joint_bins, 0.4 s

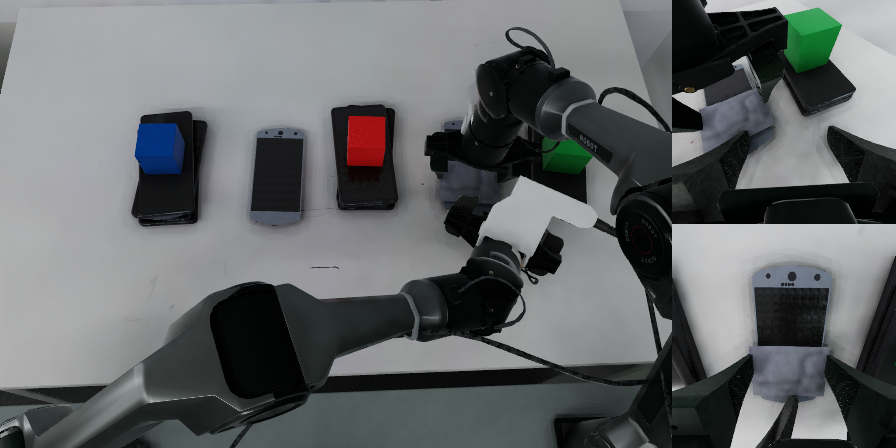R joints 17 115 -75 -3 54 23, 366 -189 23, 6 -1 -100, -10 -100 0, 82. L joints -73 137 -103 62 35 -88, 291 -227 23, 66 -35 -67, -48 -88 -1, 93. Camera -13 11 728, 40 -2 -92, -2 -100 1

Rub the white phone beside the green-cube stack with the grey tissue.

125 134 113 127 137 124 210 128 129 127 127 129 129 255
